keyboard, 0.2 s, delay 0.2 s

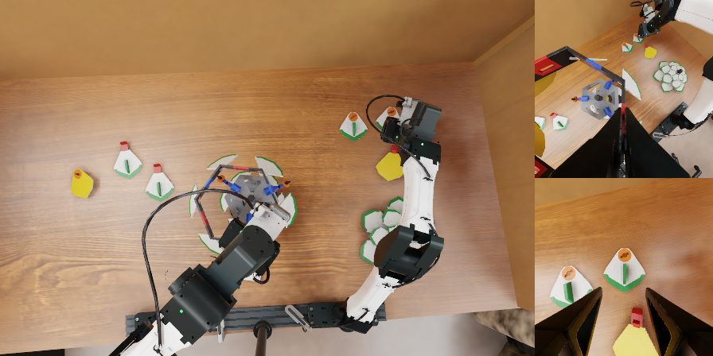R 388 1039 283, 10 87 49, 98 0 -19, 56. L 4 738 -5, 39 80 45, 80 -6 -59, 4. Camera 1115, 1 99 12, 100 -1 0

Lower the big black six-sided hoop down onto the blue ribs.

L> f26 w2 x4
